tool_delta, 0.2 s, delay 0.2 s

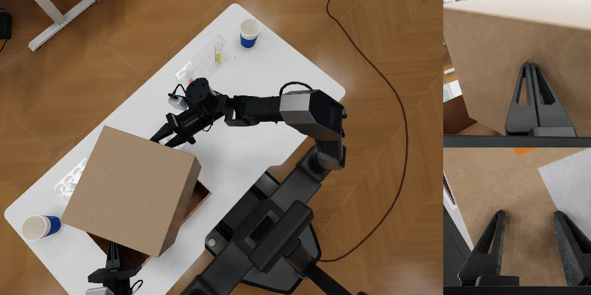R -161 624 147, -84 27 -46, 37 92 -14, 44. L -255 611 -95, -13 -7 99, 99 0 13, 0. Camera 878, 0 98 21, 100 0 0

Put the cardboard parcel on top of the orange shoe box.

R497501500500492498499 L498502500495499500500
